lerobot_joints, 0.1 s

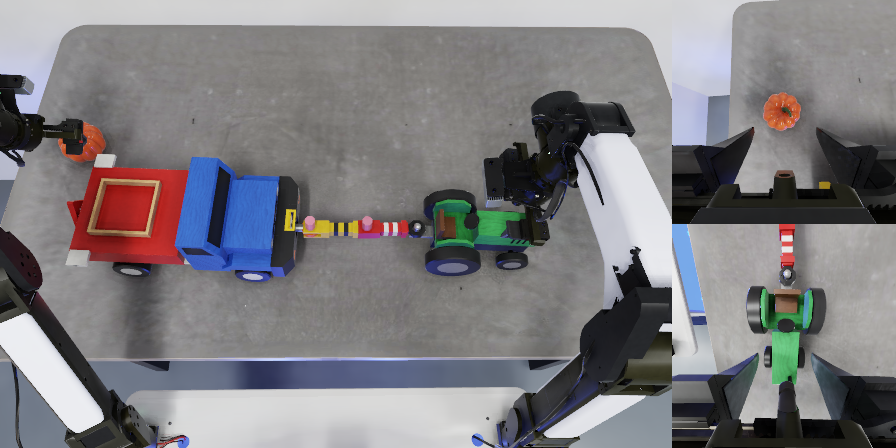R joints -1 100 91 -77 -9 -88, 333 -287 141, 0 14 -99, 100 -5 0, 71. L joints 25 129 116 -50 15 25, 509 492 103, 47 -4 -88, -7 -100 1, 88. Camera 9 -5 835, 41 -1 -91, -1 -100 1
{"right_j1.pos": -1.0, "right_j2.pos": 100.3, "right_j3.pos": 90.6, "right_j4.pos": -77.3, "right_j5.pos": -8.9, "right_j6.pos": -88.4, "right_grip.pos": 81, "left_j1.pos": 24.7, "left_j2.pos": 128.5, "left_j3.pos": 116.1, "left_j4.pos": -50.3, "left_j5.pos": 14.8, "left_j6.pos": 25.2, "left_grip.pos": 99}

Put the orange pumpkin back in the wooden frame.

{"right_j1.pos": -1.0, "right_j2.pos": 100.3, "right_j3.pos": 90.6, "right_j4.pos": -77.3, "right_j5.pos": -8.9, "right_j6.pos": -88.4, "right_grip.pos": 81, "left_j1.pos": 24.6, "left_j2.pos": 130.3, "left_j3.pos": 117.4, "left_j4.pos": -49.1, "left_j5.pos": 14.5, "left_j6.pos": 24.9, "left_grip.pos": 100}
